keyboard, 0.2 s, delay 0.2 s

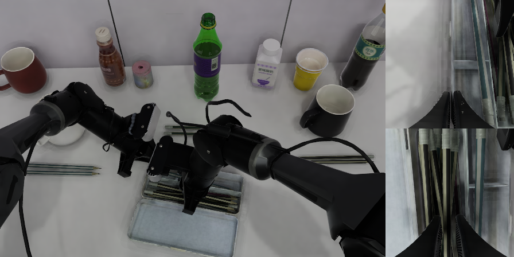R -15 672 296, -23 97 6, 25 0 97, 12. L -81 684 367, 65 75 -15, -20 -2 -98, 2. Camera 713, -1 84 55, 100 1 0

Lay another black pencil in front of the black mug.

R> x1 L> x2
